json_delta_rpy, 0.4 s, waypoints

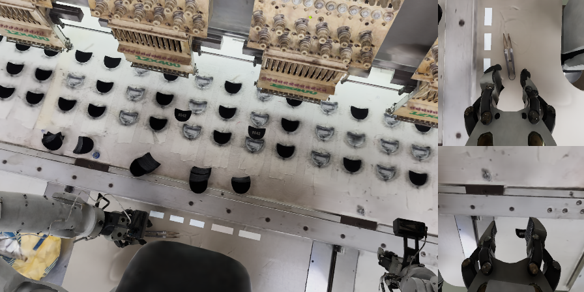R 289 -488 83, 42 1 -91, 4 -100 1, 64. L 204 178 24, 2 -69 -72, -100 -4 0, 37. Camera 180 -44 1194, 26 6 -96, 21 -98 0

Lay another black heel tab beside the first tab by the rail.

{"right": {"position": {"x": 33.9, "y": 54.0, "z": -5.5}, "rotation": {"roll": 0.5, "pitch": 0.0, "yaw": 0.3}}, "left": {"position": {"x": 11.2, "y": 0.8, "z": 38.6}, "rotation": {"roll": 0.1, "pitch": 0.2, "yaw": 0.5}, "grip": 0.34}}
